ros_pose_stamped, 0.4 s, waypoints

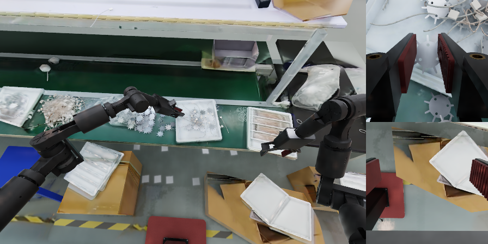R 441 -432 137, 0 0 -100, 2 -100 0, 86. L 689 0 66, 31 -52 -79, -87 -49 -1, 23. Camera 164 -44 862, 50 3 -86, 6 -100 0
right_pose: {position: {x: 0.4413, y: -0.4322, z: 0.1368}, orientation: {x: 1.000, y: 0.011, z: 0.002, w: 0.001}}
right_gripper: {position: 0.0856}
left_pose: {position: {x: 0.6890, y: -0.0001, z: 0.0660}, orientation: {x: 0.816, y: -0.480, z: 0.281, w: 0.156}}
left_gripper: {position: 0.0225}

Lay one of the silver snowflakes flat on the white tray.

right_pose: {position: {x: 0.4414, y: -0.4322, z: 0.1369}, orientation: {x: 1.000, y: 0.011, z: 0.003, w: 0.001}}
left_pose: {position: {x: 0.6940, y: -0.0144, z: 0.0413}, orientation: {x: 0.819, y: -0.456, z: 0.309, w: 0.161}}
left_gripper: {position: 0.0000}
